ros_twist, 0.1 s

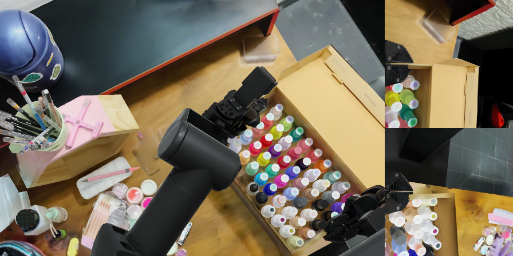R 115 -103 98, -11 60 -80, 98 19 0, 2. L 430 -98 97, 18 -61 -77, -96 -29 1, 4. Camera 220 161 1203, 19 -9 -98, -42 -91 0

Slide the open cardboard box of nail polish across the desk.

right_twist: {linear: {x: -0.021, y: 0.025, z: -0.002}, angular: {x: 0.00, y: 0.00, z: 0.00}}
right_gripper: {position: 0.000}
left_twist: {linear: {x: 0.000, y: -0.027, z: 0.002}, angular: {x: 0.00, y: 0.00, z: 0.00}}
left_gripper: {position: 0.000}
